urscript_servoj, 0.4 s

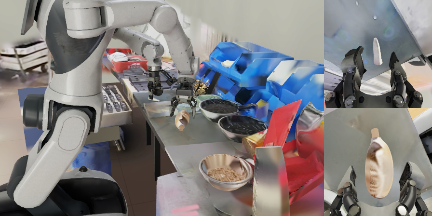R joints 12 -104 -71 -58 -139 12 -71, 382 -151 48, -26 -48 -84, -88 47 0, 95. L joints 30 -44 -8 -99 26 10 -73, 343 206 28, 0 0 -100, -69 -73 0, 50. Camera -14 -1278 566, 24 90 -37, 97 -26 0
servoj([0.2131, -1.8109, -1.2316, -1.0072, -2.4277, 0.2072, -1.2468]) # right
rq_move(53) # right
servoj([0.5260, -0.7658, -0.1389, -1.7344, 0.4550, 0.1766, -1.2663]) # left
rq_move(148) # left

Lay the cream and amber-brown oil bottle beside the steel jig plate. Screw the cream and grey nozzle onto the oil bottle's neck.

servoj([0.1654, -1.7880, -1.1941, -0.9727, -2.4822, 0.1975, -1.2567]) # right
servoj([0.5350, -0.7788, -0.1297, -1.7116, 0.4627, 0.1721, -1.2477]) # left
